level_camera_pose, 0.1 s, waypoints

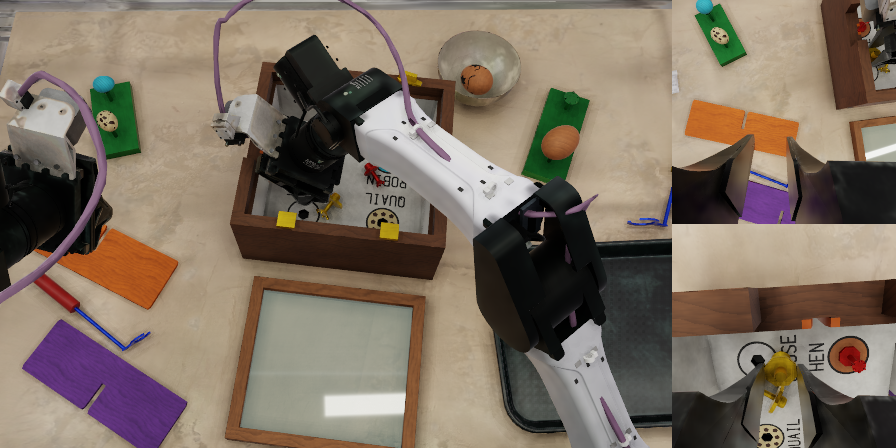R -46 806 405, -48 87 8, 18 1 98, 30. L -271 654 308, 20 64 74, 97 1 -26, 30. Camera 855, 0 92 40, 100 0 0
R488702351452587508518501598030 L432663327520564574597501474030

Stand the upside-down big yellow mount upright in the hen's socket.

R488701352451587508517500599021 L432663327520565574597500474030
